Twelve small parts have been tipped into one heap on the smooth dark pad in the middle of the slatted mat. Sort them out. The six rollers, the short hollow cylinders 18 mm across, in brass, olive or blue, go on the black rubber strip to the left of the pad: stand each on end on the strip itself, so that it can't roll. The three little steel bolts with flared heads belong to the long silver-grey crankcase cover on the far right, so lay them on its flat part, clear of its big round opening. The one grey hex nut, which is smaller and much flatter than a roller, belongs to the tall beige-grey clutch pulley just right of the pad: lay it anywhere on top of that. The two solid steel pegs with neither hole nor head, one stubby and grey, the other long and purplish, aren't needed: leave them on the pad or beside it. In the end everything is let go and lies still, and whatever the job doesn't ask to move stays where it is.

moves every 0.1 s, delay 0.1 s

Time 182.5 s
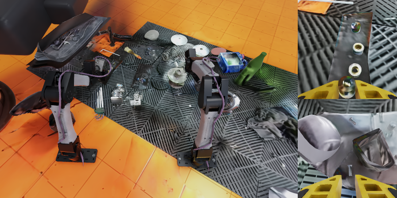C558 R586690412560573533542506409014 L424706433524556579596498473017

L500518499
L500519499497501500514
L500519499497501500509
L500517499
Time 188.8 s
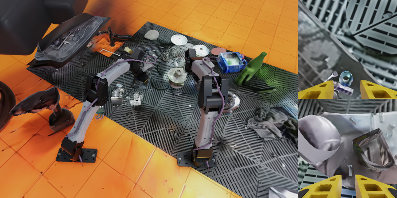C558 R586690412560573533542506409014 L493706420540588525558497419029

L500512502504496503500
L501508503505496503500
L502503505507495503500
L502501505507495502500
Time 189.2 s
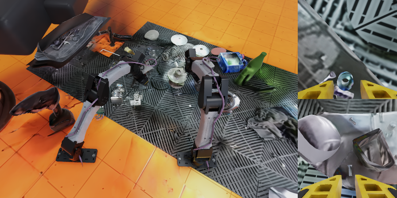C558 R586690412560573533542506409014 L492711420537589526560498420029

L501500505506496502500
L498500503504497502500
L496499503503497502500
L496500502503497502500
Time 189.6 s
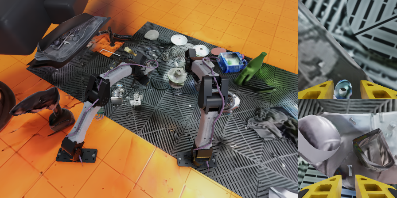C558 R586690412560573533542506409014 L494713420536589529561501421029

L496499502503497502500
L496499502503498502500
L496499502503498502500
L496499501502498502500
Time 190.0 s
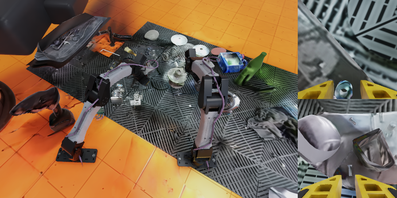C558 R586690412560573533542506409014 L494713421536588530561501421029

L496499501502498502500
L496499501
L496499501
L497499501
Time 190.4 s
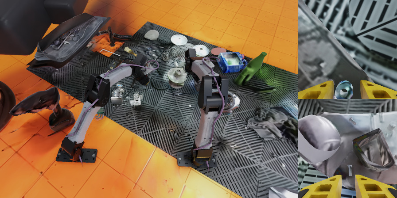C558 R586690412560573533542506409014 L494713421535588532562504422029

L498499500
hold
hold
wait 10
R496491501500493500500 L499499499500500500483
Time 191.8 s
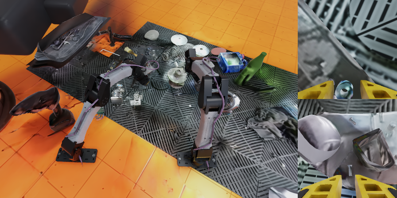C558 R586690412560573533542506409014 L494713421534588532562504422029

R492482502501486499500 L499499499500500500483
R482477504501479500500 L500499499500500500490
R474469506503475501500 L501499500499501499494
R470467511505475501500 L501484500500501499494
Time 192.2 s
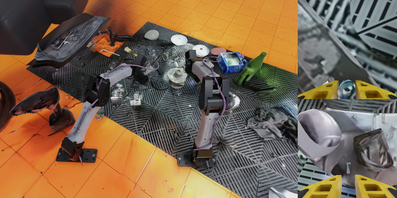C558 R584690411558573536551502414014 L493713420534588532563505422017

R467472512505475501500 L500469499500500499494
R469480510504477501500 L500457499500500499504
R467485509503476502509 L497446505502498498500
R464484510504474502509 L493441510504495496500
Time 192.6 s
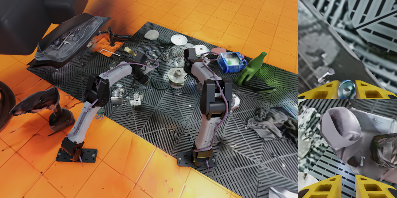C558 R576684413548573549568504427016 L492708419532590530563504422017

R462482511505473502506 L480453516504490495500
R462481512506474502500 L468465521504486495500
R467481511506477502500 L467474524504485495500
R468483510506478502500 L466481527505484494500
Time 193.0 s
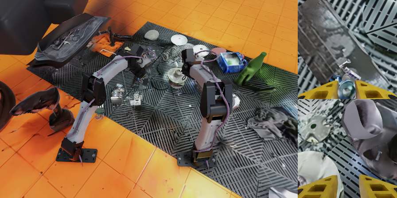C558 R568684415536573558583504444023 L486697422531589533570503428017

R468484509505478502500 L469484529506484494500
R468484508505479503500 L471485529507485493500
R466484508506478503500 L471481534510484492500
R466484508506478503500 L470480536511483492500
